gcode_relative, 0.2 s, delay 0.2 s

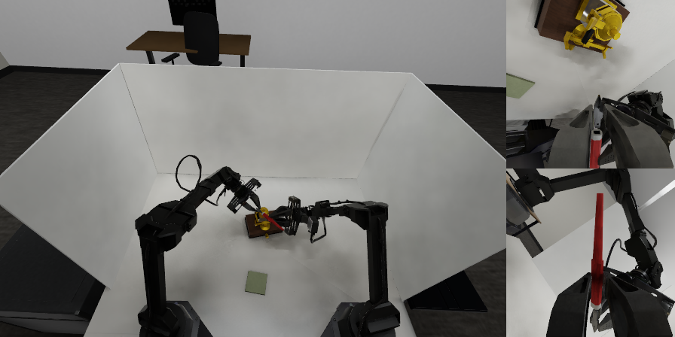R 323 -25 233, -33 90 30, 55 -8 83, 13. L 383 26 207, -14 -58 -80, 64 -67 38, 10. Camera -114 69 943, 70 -3 -72, -1 -100 3

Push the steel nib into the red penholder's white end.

T1 G91 G1 X0.0 Y0.0 Z0.0 A0.0 B0.0 C0.0 S0.4
T2 G91 G1 X-1.0 Y-0.7 Z-0.5 A0.0 B0.0 C0.0 S0.0
